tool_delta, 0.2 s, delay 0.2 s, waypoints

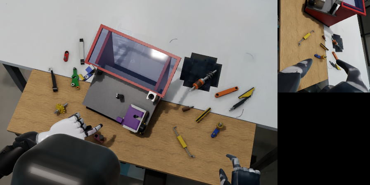R 247 1097 274, -27 60 75, 27 -70 66, 43, tips 3 84 170, 1 145 182, -12 97 120, -32 101 120, -51 103 119. L -143 1176 415, 62 53 57, 71 -69 -14, 47, tips -14 102 158, -14 168 162, 5 116 106, 20 117 104, 41 119 105. Camera 1315, 0 91 41, 100 0 0

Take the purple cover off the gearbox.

R499499501500500499498t500499500 L487513513507513533497t500499500
